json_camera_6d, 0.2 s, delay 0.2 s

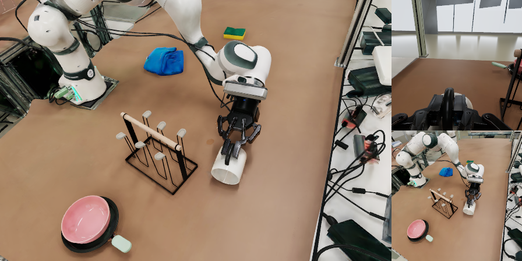R 101 61 761, -33 89 -32, -93 -24 29, 14. Camera 739, -11 -65 -75
{"arm": {"position": [0.101, 0.061, 0.761], "rotation": [-0.181, -0.391, -0.903, -0.926, -0.242, 0.290], "gripper": 0.014}}

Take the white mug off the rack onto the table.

{"arm": {"position": [0.099, 0.068, 0.767], "rotation": [-0.211, -0.433, -0.876, -0.907, -0.247, 0.340], "gripper": 0.000}}
